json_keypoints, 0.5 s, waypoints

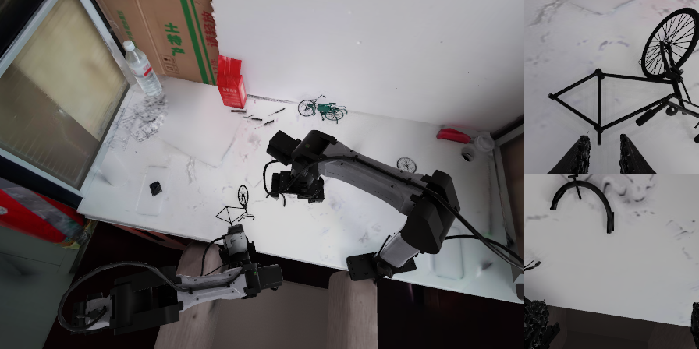R 215 -164 119, -12 10 -99, -25 -97 -7, 94. L 172 25 25, 92 9 -38, 9 -100 -1, 22. Camera -2 -37 854, 38 -6 -92, -16 -99 0
{"right": {"points": [229.8, -176.4, 237.7, 229.2, -109.0, 123.3, 201.2, -218.8, 115.1]}, "left": {"points": [61.5, 13.6, 70.2, 173.8, 3.9, 24.2, 169.9, 45.3, 24.8]}}

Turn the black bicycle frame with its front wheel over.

{"right": {"points": [229.8, -176.4, 237.8, 229.4, -109.0, 123.4, 201.4, -218.7, 115.2]}, "left": {"points": [73.8, 15.6, 53.4, 186.4, 10.0, 7.3, 181.1, 51.0, 8.0]}}
